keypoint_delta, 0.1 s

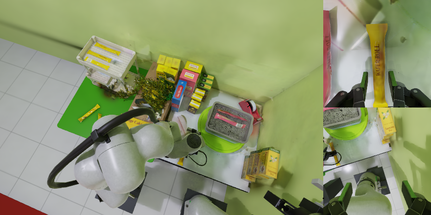R 386 627 -94, 15 97 21, 82 0 -57, 91. L 146 1113 133, 0 100 0, 93 0 -38, 42. Camera 1134, 0 93 36, 100 0 0

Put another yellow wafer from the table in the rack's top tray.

R500500500496500503504500498 L501508501497499501505499498
